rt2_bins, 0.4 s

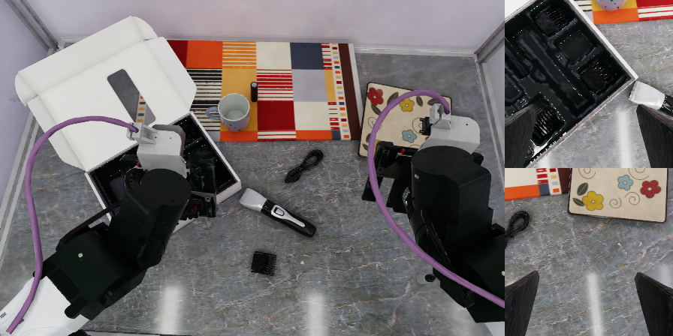R 325 -229 223, 80 -13 -59, -12 -99 5, 86. L 312 136 190, 83 -7 -56, -5 -100 6, 86. Camera 129 8 757, 35 2 -94, 4 -100 0

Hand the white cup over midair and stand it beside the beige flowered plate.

0 128 128 128 128 128 128 0 163 108 103 138 114 162 0
